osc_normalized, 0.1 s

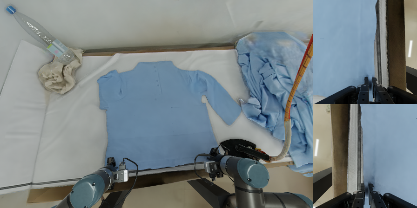R 259 -243 51, 1 -2 -100, 100 -2 1, 10. L 264 244 52, 1 0 -100, -100 2 -1, 9. Camera 367 65 782, 28 -8 -96, -10 -99 5

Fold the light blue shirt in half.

[0.078, 0.020, 0.115, -0.037, -0.025, -0.007, 1.00, 0.077, 0.017, 0.115, 0.004, -0.033, 0.000, 1.00]
